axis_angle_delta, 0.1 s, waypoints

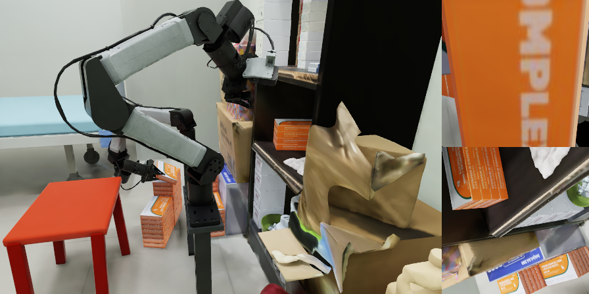R 156 -129 802, 60 47 -64, -33 -59 -74, 79. L -123 438 311, 90 6 -44, 44 1 90, 20. Camera -61 -855 913, 17 93 -33, 98 -18 0

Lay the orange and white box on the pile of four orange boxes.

right position: 0.8 -0.3 0.5; rotation: 0.28 -0.38 -0.88 3.5; gripper: 7.9
left position: -0.2 0.9 4.1; rotation: 0.54 0.83 0.08 1.9; gripper: 0.0
